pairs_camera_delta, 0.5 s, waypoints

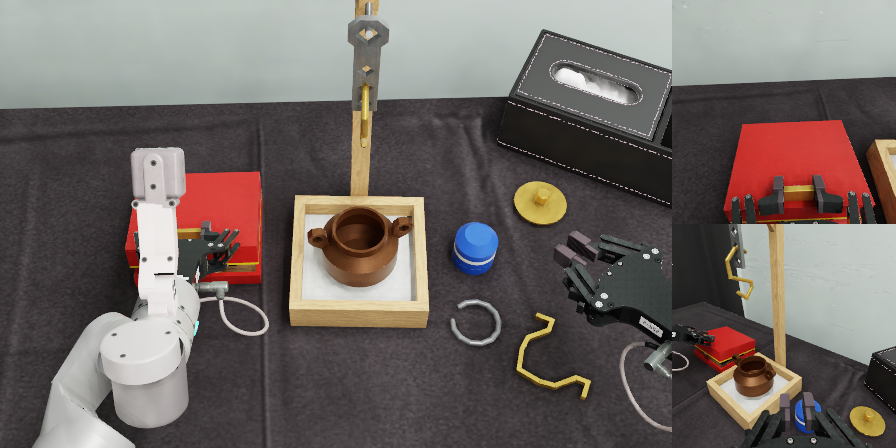R 214 23 766, -67 -53 52, 74 -56 37, 13. L -157 8 903, -2 -45 89, 100 -2 2, 28. Camera 838, 0 -56 -83

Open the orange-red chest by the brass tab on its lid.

R: position x=+0 y=+0 z=+0 grip=+1 | L: position x=-2 y=-32 z=-11 rotation rx=-9.5 ry=+0.2 rz=-0.4 grip=-3
